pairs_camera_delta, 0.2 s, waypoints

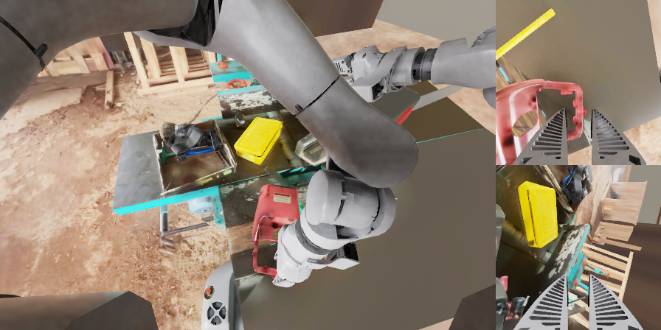R 205 -254 585, -57 -24 79, -47 -69 -55, 37. L 77 261 501, -14 64 75, -14 74 -66, 45. Base. Head 0 54. Camera 599, -2 -59 -80

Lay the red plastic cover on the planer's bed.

R: position x=+0 y=+0 z=+0 rotation rx=+0.0 ry=+0.1 rz=+0.0 grip=+1 | L: position x=-5 y=+13 z=+10 rotation rx=-0.6 ry=-0.2 rz=+0.3 grip=-2 | base forward=+0 left=+0 turn_left=+0.0 | head pan=+0.0 tilt=-0.1
